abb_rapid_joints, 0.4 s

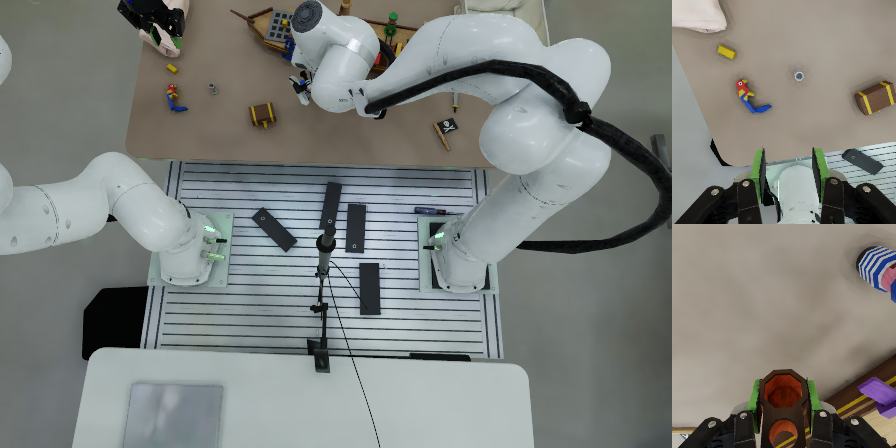R joints 48 5 2 -123 -20 121 -55, 381 -46 77, 15 -23 -96, 88 48 3, 41. L joints -43 -36 31 -132 18 99 -11, 388 381 252, 0 0 -100, -18 -98 0, 45. Camera -240 -26 1003, 25 0 -97, 3 -100 1
T_ROB_R: MoveAbsJ [48.2,5.2,1.8,-123.0,-20.1,121.1,-54.6], vmax, fine, tool0;
T_ROB_R: g_MoveTo 40.6;
T_ROB_L: MoveAbsJ [-43.4,-36.5,30.8,-132.2,17.5,98.5,-10.7], vmax, fine, tool0;
T_ROB_L: g_MoveTo 45.4;

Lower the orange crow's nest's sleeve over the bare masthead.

T_ROB_R: MoveAbsJ [42.0,-0.7,-2.6,-117.3,4.3,120.7,-77.0], vmax, fine, tool0;
T_ROB_R: g_MoveTo 0.3;
T_ROB_L: g_MoveTo 45.2;
